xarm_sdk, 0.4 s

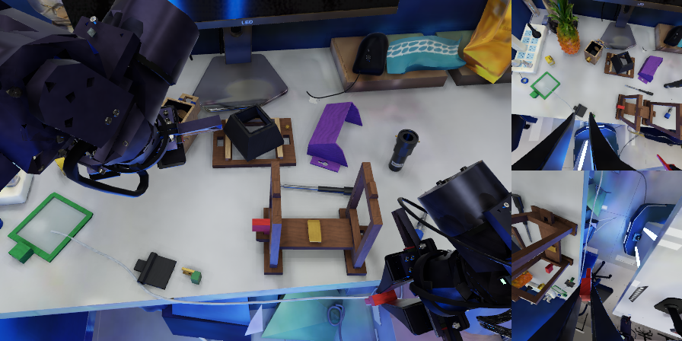R 196 -205 135, 26 26 -93, -96 -3 -28, 12. L 385 36 263, 57 -2 -82, -3 -100 1, 21. Camera 71 -12 607, 59 -15 -80, -25 -97 0
right.set_servo_cartesian([195.6, -204.5, 134.7, -163.5, 14.3, -84.3])
right.set_gripper_position(111)
left.set_servo_cartesian([384.9, 35.9, 263.4, 179.4, -35.0, -1.2])
left.set_gripper_position(202)

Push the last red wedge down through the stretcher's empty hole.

right.set_servo_cartesian([236.6, -240.1, 120.5, -174.6, 22.7, -97.2])
right.set_gripper_position(0)
left.set_servo_cartesian([384.9, 35.7, 263.5, 179.5, -35.0, -1.2])
